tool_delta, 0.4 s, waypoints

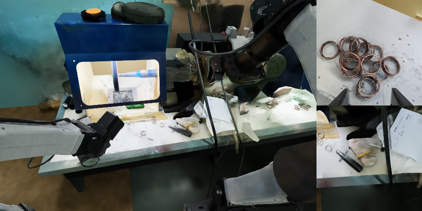R 225 246 402, -9 88 47, 99 1 17, 98. L -216 517 322, -41 76 51, 76 -2 64, 36. Camera 569, 5 68 73, 100 -8 0

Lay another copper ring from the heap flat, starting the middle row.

R500500500 L491499527506499500501
